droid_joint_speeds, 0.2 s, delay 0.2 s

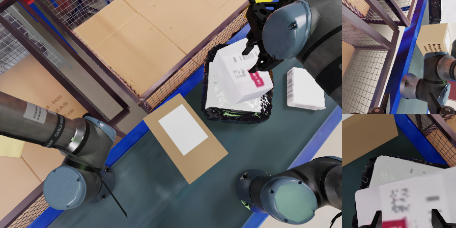R joints -68 -80 -111 -81 105 -80, 394 -216 651, -14 22 -97, 98 20 -9, 67. L joints -16 -121 -63 -142 87 87, 269 692 679, -17 -80 -57, -11 -56 82, 53. Camera 75 -1 1147, 27 4 -96, 5 -100 -2

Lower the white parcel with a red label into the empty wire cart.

[-0.35, -0.11, 0.10, -0.01, 0.08, -0.41, 0.24, 0.00, 0.00, 0.00, 0.00, 0.00, 0.00, 0.40]
